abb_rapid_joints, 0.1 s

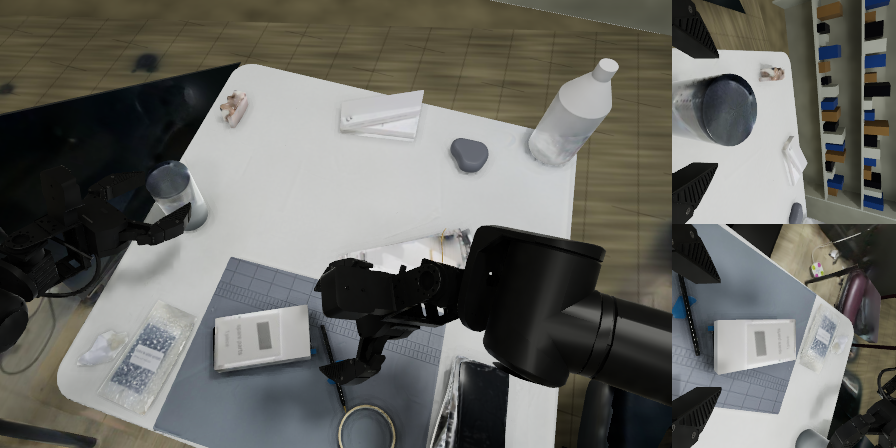R joints -90 -38 101 -118 -54 34 36, 316 83 114, -21 56 -80, 92 38 3, 108. L joints -150 131 -153 -113 47 23 -18, 482 408 101, 86 -27 -43, -30 -95 1, 108. Camera 172 10 759, 44 14 -89, 30 -95 0
T_ROB_R: MoveAbsJ [-89.6,-38.0,100.8,-118.4,-54.0,33.6,35.6], vmax, fine, tool0;
T_ROB_R: g_MoveTo 107.8;
T_ROB_L: MoveAbsJ [-149.9,131.3,-153.1,-112.8,46.5,22.9,-17.7], vmax, fine, tool0;
T_ROB_L: g_MoveTo 107.8;

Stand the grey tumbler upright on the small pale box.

T_ROB_L: MoveAbsJ [-151.5,130.9,-154.7,-111.8,46.1,22.6,-17.3], vmax, fine, tool0;
T_ROB_L: g_MoveTo 107.5;
